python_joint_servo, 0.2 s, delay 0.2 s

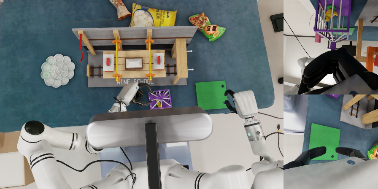R joints 5 -63 -7 -95 -91 89 -11, 290 -376 148, 34 39 -86, 91 9 40, 20, tips 2 102 116, -13 121 146, -18 70 92, -34 75 80, -51 77 69. L joints -55 -94 -17 -116 31 64 17, 325 -48 170, -22 -91 -36, 97 -20 -9, 34, tips -1 96 121, 17 127 146, 20 69 88, 37 74 78, 53 78 69. Camera 193 3 1127, 15 -1 -99, -10 -100 0
right.servo_j([0.094, -1.106, -0.117, -1.665, -1.591, 1.553, -0.188])
right.gripper.move(0.020)
right.move_thumb(0.002, 0.102, 0.116)
right.move_index(-0.013, 0.121, 0.146)
right.move_middle(-0.018, 0.070, 0.092)
right.move_ring(-0.034, 0.075, 0.080)
right.move_little(-0.051, 0.077, 0.069)
left.servo_j([-0.960, -1.645, -0.298, -2.017, 0.544, 1.112, 0.299])
left.gripper.move(0.034)
left.move_thumb(-0.001, 0.096, 0.121)
left.move_index(0.017, 0.127, 0.146)
left.move_middle(0.020, 0.069, 0.088)
left.move_ring(0.037, 0.074, 0.078)
left.move_little(0.053, 0.078, 0.069)

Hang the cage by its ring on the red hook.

right.servo_j([0.099, -1.106, -0.115, -1.668, -1.589, 1.552, -0.188])
right.gripper.move(0.026)
right.move_thumb(0.002, 0.102, 0.115)
left.servo_j([-0.996, -1.734, -0.305, -1.967, 0.525, 1.152, 0.320])
left.gripper.move(0.033)
left.move_index(0.017, 0.126, 0.146)
